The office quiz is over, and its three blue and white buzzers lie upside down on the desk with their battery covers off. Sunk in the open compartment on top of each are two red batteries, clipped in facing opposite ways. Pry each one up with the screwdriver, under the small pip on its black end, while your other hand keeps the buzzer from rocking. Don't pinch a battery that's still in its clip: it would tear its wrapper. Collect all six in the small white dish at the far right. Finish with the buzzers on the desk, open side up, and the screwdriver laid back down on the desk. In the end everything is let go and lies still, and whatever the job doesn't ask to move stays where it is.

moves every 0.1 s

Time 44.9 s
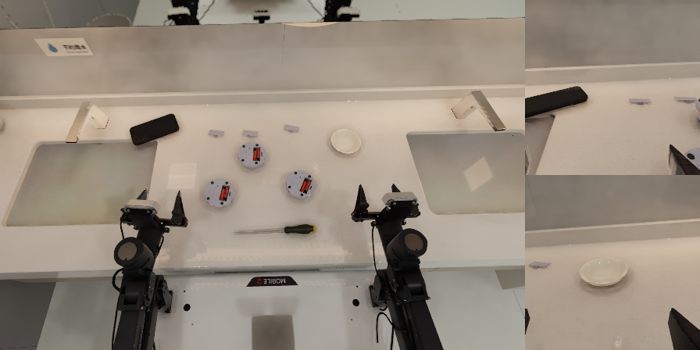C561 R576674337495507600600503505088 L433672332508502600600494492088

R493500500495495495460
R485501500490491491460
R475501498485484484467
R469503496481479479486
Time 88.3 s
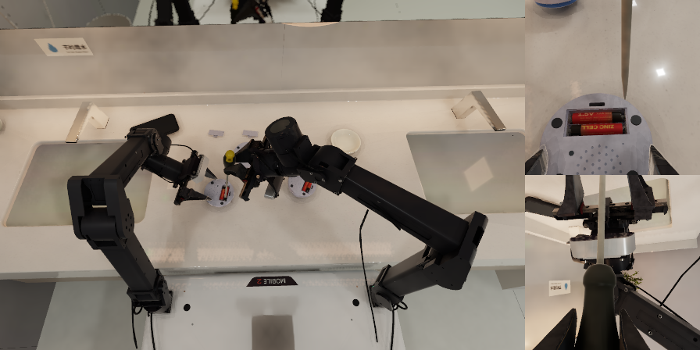C561 R479644335418551526470500405026 L464688340579559486485497401065

L504493503501499496500
L502496502
L501498501
hold
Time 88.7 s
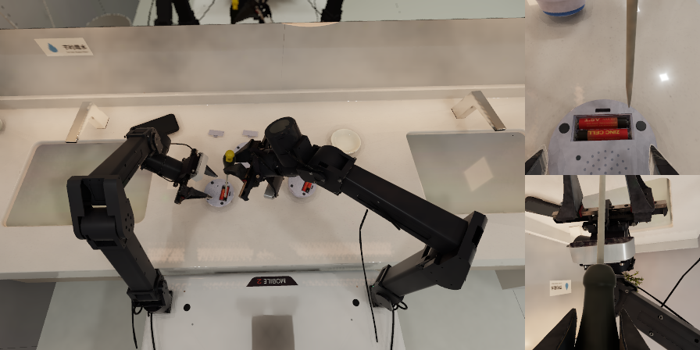C561 R479644335418551526470500405026 L465687341581558487485498401065

hold
hold
R499501501 L503506499
R499504501 L505512498
R499506501 L505515499
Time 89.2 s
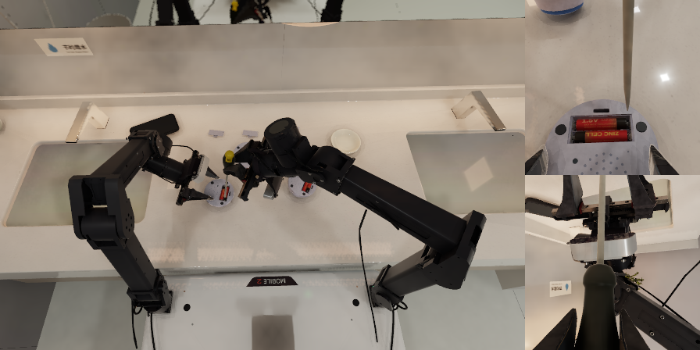C561 R479645335418551526470500405026 L465689340581557487485499401065

R499505501500501500490 L505514500
R499504501 L503513500
R499505501 L501511500
R499504500 L500509500
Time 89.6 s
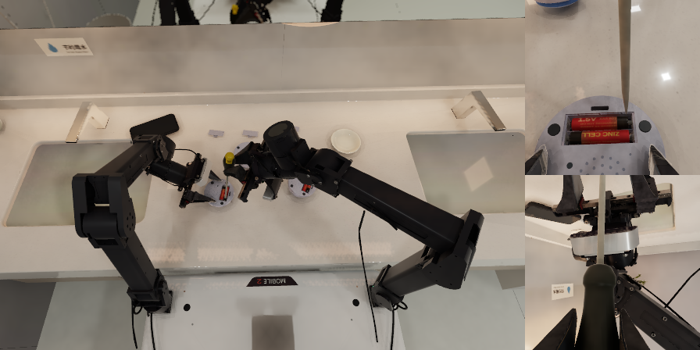C561 R479648336419552527469500405026 L466692340581557487485499401065

R499503500 L500509500
L500508500
L499507500
L498507500
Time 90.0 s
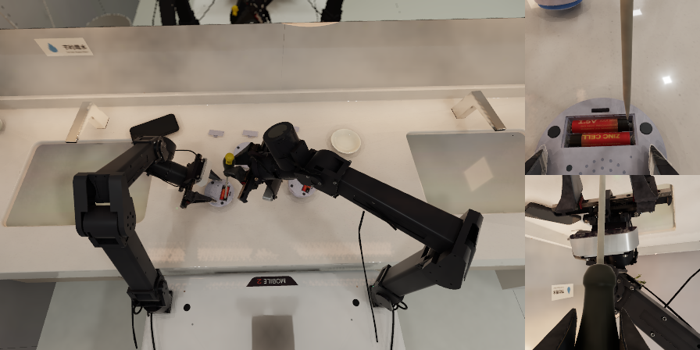C561 R478648336419551527469500405026 L467693340582556488486500401065

L498507499
L498507499
L498507499
L498506499
L498504499
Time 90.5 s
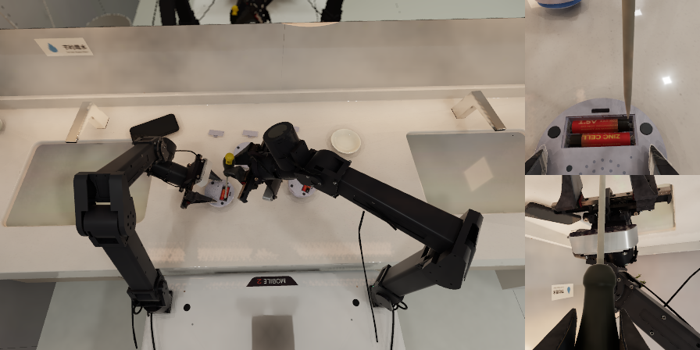C561 R478648336418551527469500405026 L467693340582556488486499401065

L498504499
L498504499
L498503499
L498503499
L498503499
L498503500
L498503500
L498503499
L498503499
L498503499
L499503499
L499503499
R500503499 L498503499
R500505499 L498503499
R500505499 L499503499
R499503499 L499503499
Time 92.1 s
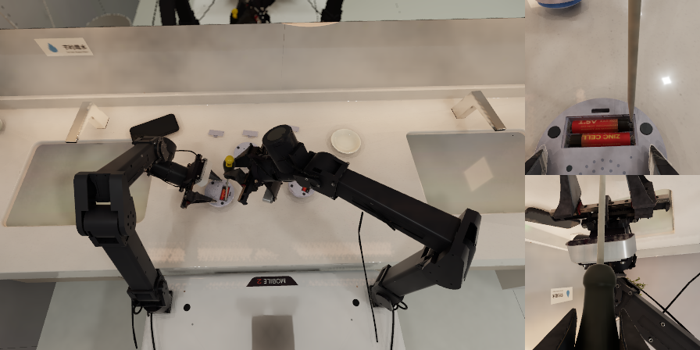C561 R478651335419552526469500405026 L467693340582556488486499401065

R499502498 L498503499
R500500497 L498503499
R500499497 L499503499
R500498497 L498503499
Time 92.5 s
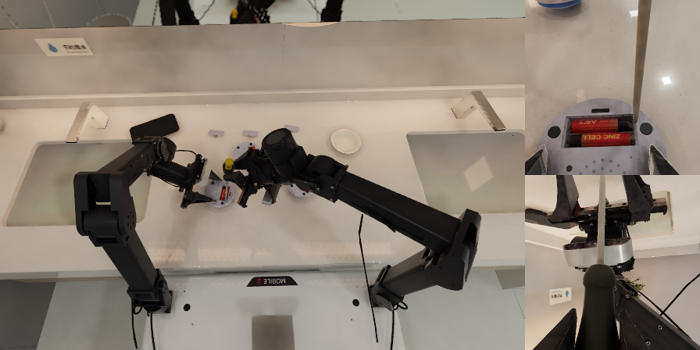C561 R478652334419552527469500405026 L467693340582556488486499401065

R499502496 L498503499
R499505495501500500490 L499502499
R498505495502500500490 L499503499
R499504495502499500490 L498503499
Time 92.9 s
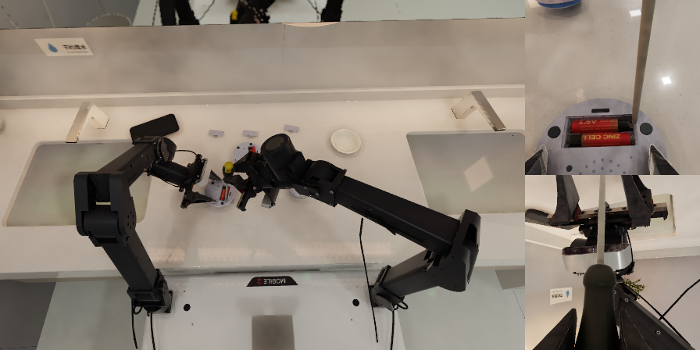C561 R478653333419551528468503405026 L467693340582556488486499401065

R498502490505499499490 L498503499
R497502485508499498490 L498503499
R496502482510499497490 L498503499
R496503481511499497490 L499503499
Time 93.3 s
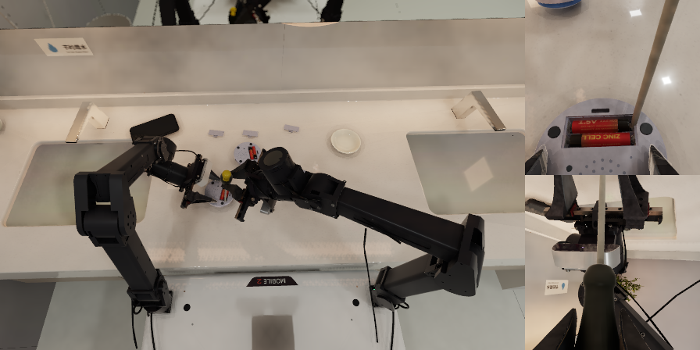C561 R477654329420549534469514406026 L467693340582556488486499401065

R496504481510499497490 L498503499
R496505481510499498490 L498503499
R497505481510499498490 L499503499
R496506481510499497490 L498503499
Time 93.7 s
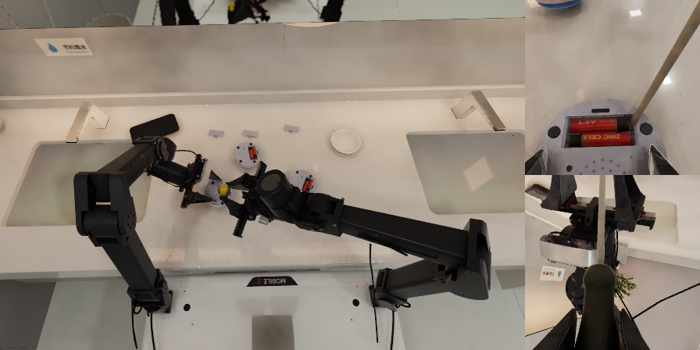C561 R476655323421545541469529409026 L467693340582556488486499401065

R496507481510499497490 L498503499
R496508481510498497490 L498503499
R496508482510498497490 L498503499
R496509481509498497490 L499503499
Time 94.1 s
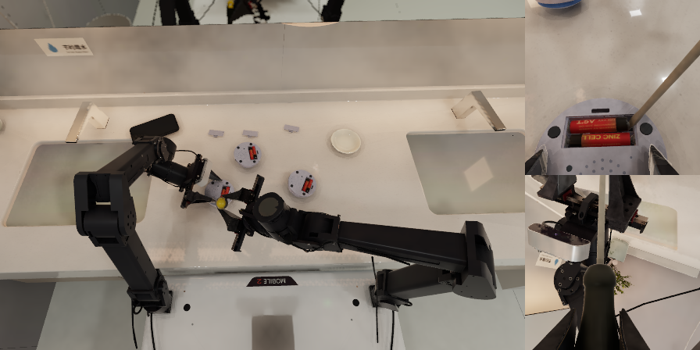C561 R475657317422541548470543415026 L467693340582556488486499401065

R496510481509498497490 L498503499
R496510481510498497490 L498503499
R496511482509498496490 L498503499
R495511482509498497490 L498503499
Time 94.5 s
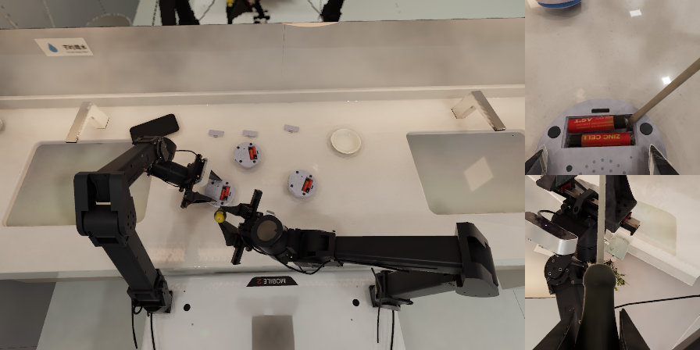C561 R474659311423536553471555422026 L467693340582556488486499401065

R496504486505498498490 L498503499
R497497489 L499503499
R501483502492498501490 L498503499
R504471513483498503490 L498503499
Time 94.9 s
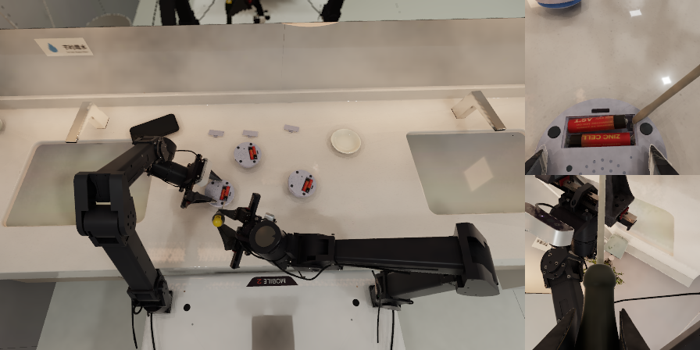C561 R474656310422537551473553420026 L467693340582556488486499401065

R507471530478497504490 L498503499
R510479542477497503490 L499503499
R510490548477495501490 L499503499
R508495547477493501490 L498503499
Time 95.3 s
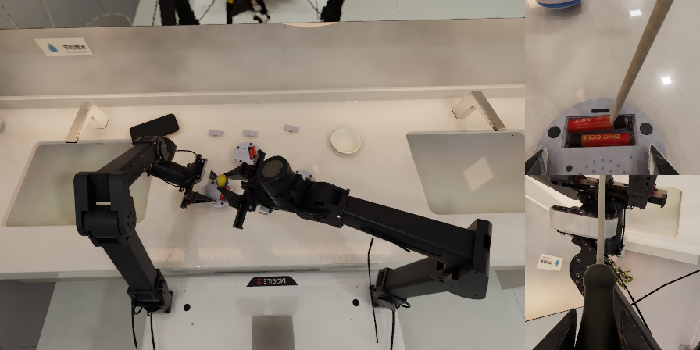C561 R476647328419546537473527408026 L467693340582556488486499401065

R508498548478493502490 L498503499
R507499548478493502490 L498503499
R504505533484495502490 L498503499
R503509517490496501490 L498503499
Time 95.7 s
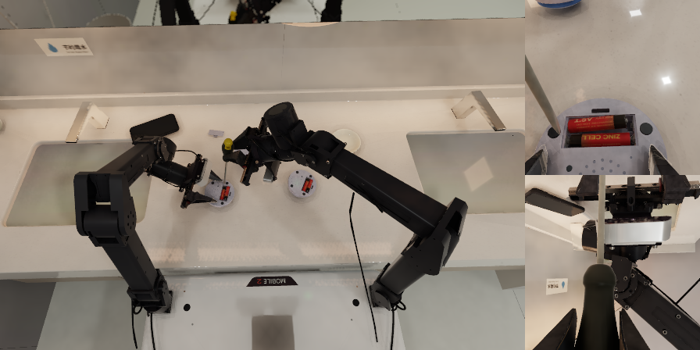C561 R477648345417551522477504403026 L467693340582556488486499401065

R500506503495497500490 L498502499
L498502499
R500498500 L498503499
L498503499
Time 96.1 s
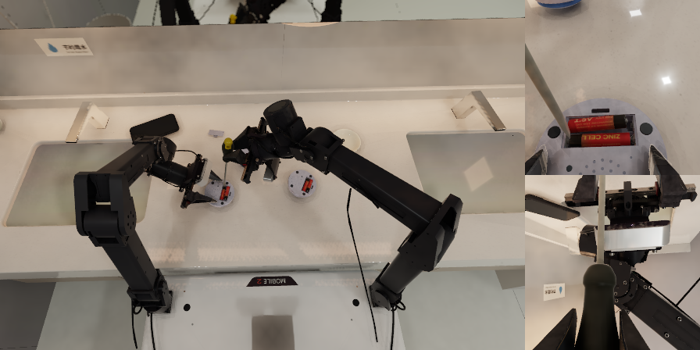C561 R477648346416551519479501402026 L467693340582556488486499401065

L498503499
L498503499
L498503499
L499503499
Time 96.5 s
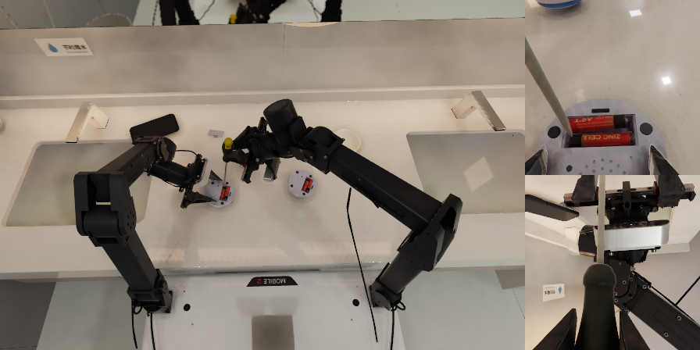C561 R477648346416551519479501402026 L467693340582556488486499401065

L498503499
L498503499
L498503499
L498502499
L498503499
R501503499 L498503499
R502506499502500500490 L498503499
R502507500 L498503499
R501503502 L498503499
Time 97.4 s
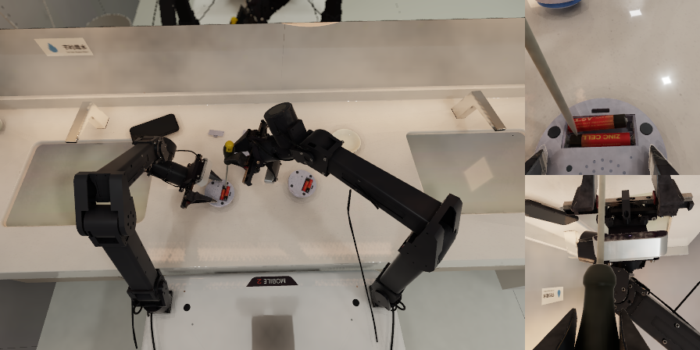C561 R478651346416552518479501402026 L467693340582556488486499401065

R501501504 L499503499
R501501505 L498503499
R501502506 L498503499
R500503505 L498503499
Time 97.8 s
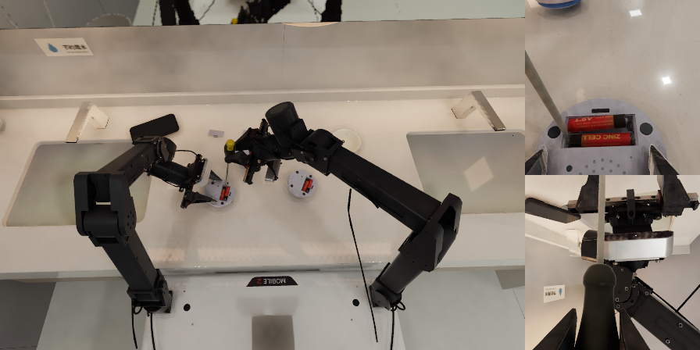C561 R478651347416551519479502402026 L467693340582556488486499401065

R500506504499501500490 L498503499
R500507504 L498502499
R500507505498500501490 L499503499
R500507505498501501490 L498503499
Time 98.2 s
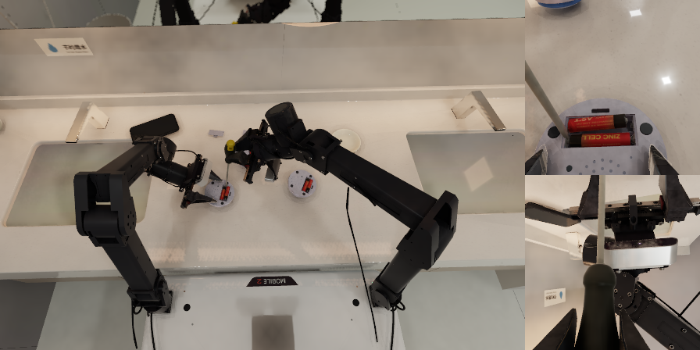C561 R478653348416551518479500402026 L467693341582556488486499401065

R501504509495501501490 L498503499
R502503514492501502490 L498503499
R504504517489501502490 L498503499
R505505518488501502490 L498503499
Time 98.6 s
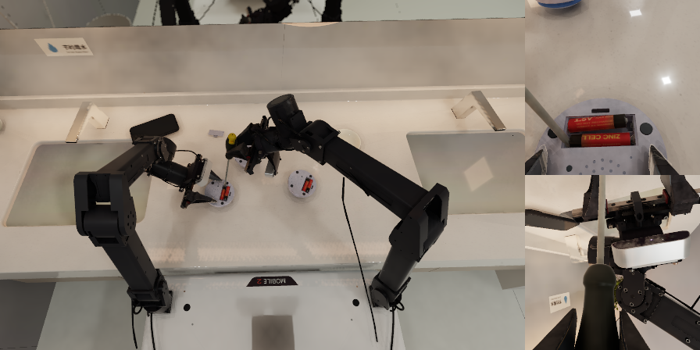C561 R478654353414550512480489403026 L467693341582556488486499401065

R505506517489501501490 L498503499
R505506517489501501490 L498503499
R505507517489502501490 L498503499
R505508517489502501490 L499503499
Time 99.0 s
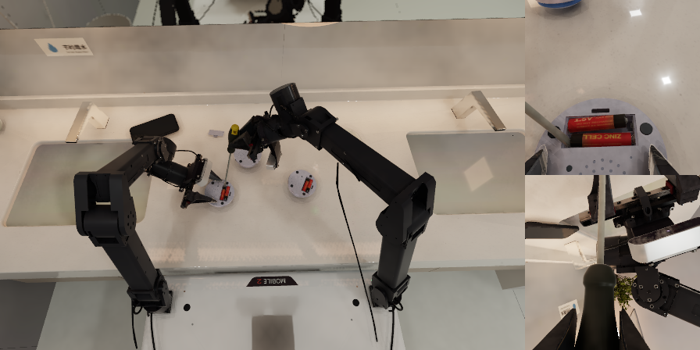C561 R479655359413549505480474406026 L467693341582556488486499401065

R505509517489501501490 L498503499
R505510517489501501490 L498503499
R505510517489501501490 L498502499
R506511518489502500490 L498503499
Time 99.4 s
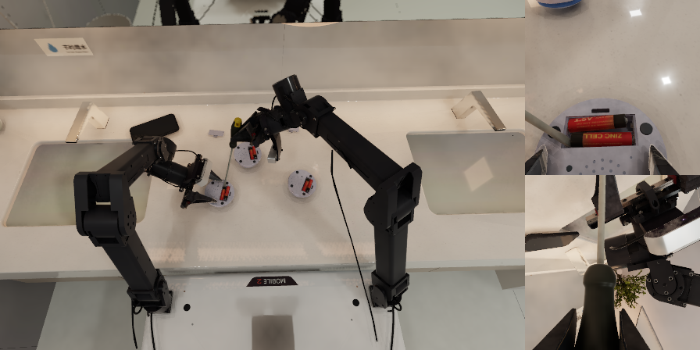C561 R480658365412547497481460410026 L467693341582556488486499401065

R505511517489502500490 L498503499
R506512517490502500490 L498503499
R506512516490502500490 L498503499
R506513517490502500490 L498503499
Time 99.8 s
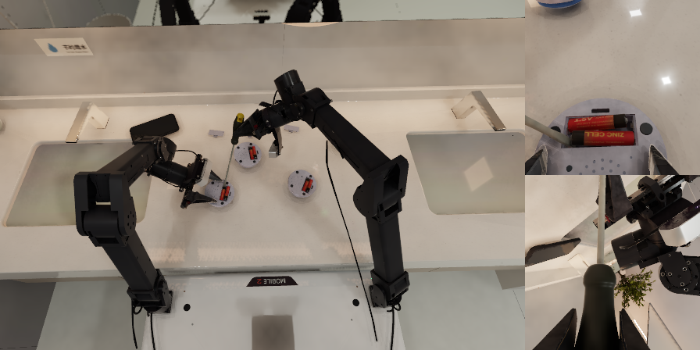C561 R481661370411544491482447417026 L467693341582556488486499401065

R506505513494502499490 L498503499
R506497510 L498503499
R503482497509502497490 L498503499
R500472485516501495490 L498503499
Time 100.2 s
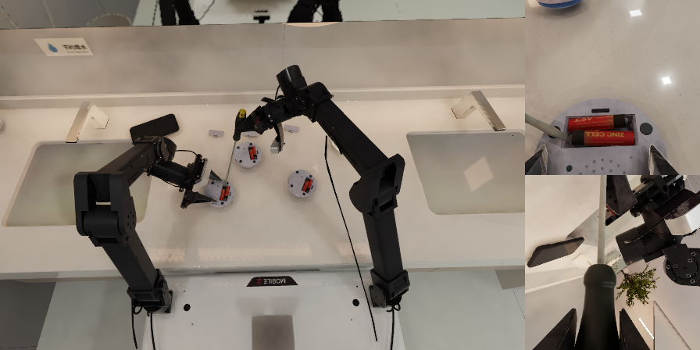C561 R482658371411546492480448417026 L467693341582556488486499401065

R499467469523501494490 L498503499
R500467457526500495490 L498503499
R501476460522500496490 L498503499
R501484468518501497490 L498503499
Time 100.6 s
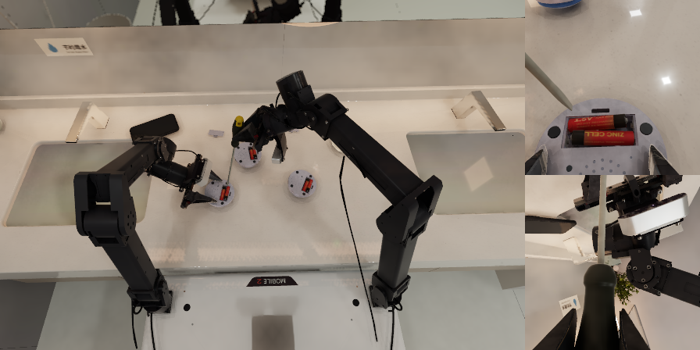C561 R483647356414550505480475405026 L467693341582556488486499401065

R502494485510501498490 L498503499
R501498496505501499490 L498502499
L498503499
L498503499
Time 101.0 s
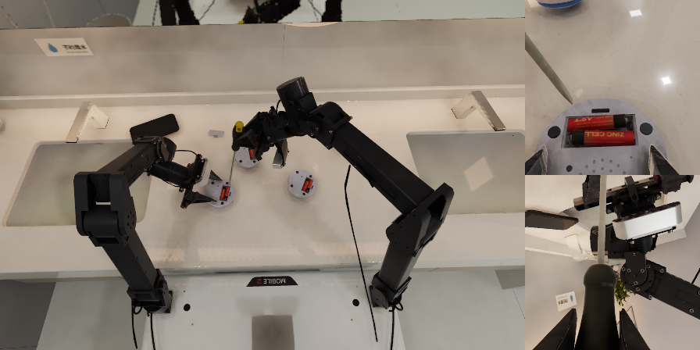C561 R483646354414551509479481404026 L467693341582556488486499401065

R500498500 L498503499
L498503499
L498503499
L498503499
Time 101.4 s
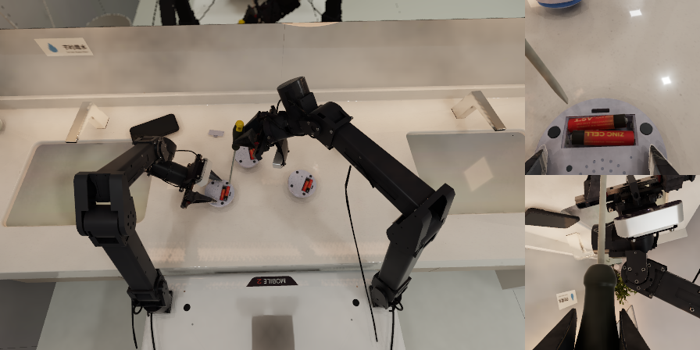C561 R483646354414551510478482404026 L467693341582556488486499401065

L498503499
L498503499
L498503499
L498503499
L499502499
R501499500 L496501500
R502497500 L493499500
R503496500 L493495500
R504495500 L496491500
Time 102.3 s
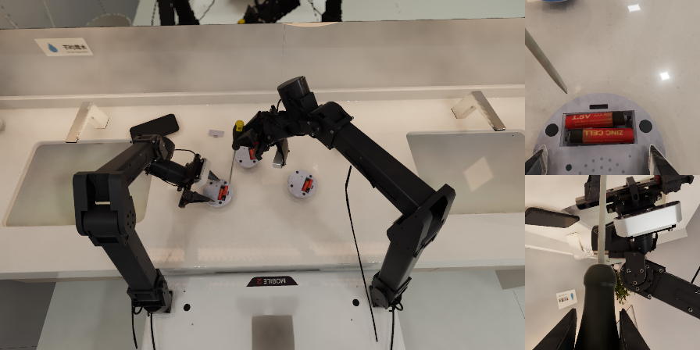C561 R483645354414551510478482404026 L465693341580558487485498401065

R506496497506495498490 L500485500
R507498494513491496490 L502479500500500497500
R511500490524483492490 L490467496501499495500
R514501487532478490490 L479454493501497493500
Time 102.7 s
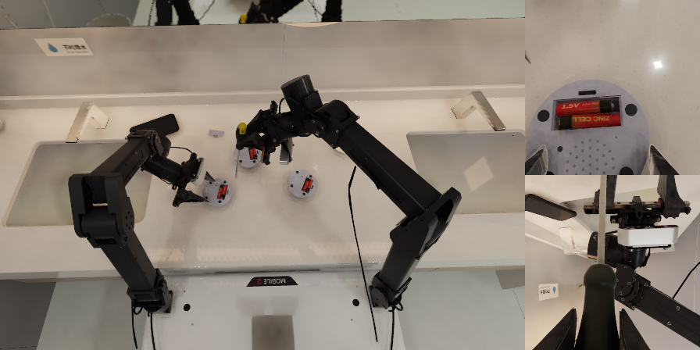C561 R486644352416553508492503400026 L460690339576563485484496401065

R516505486536475489490 L474455491505485502500
R517507486537473489490 L478463489508475511500
R517510485537472488490 L483471498512466513500
R517512485536472488490 L485479506513460509500
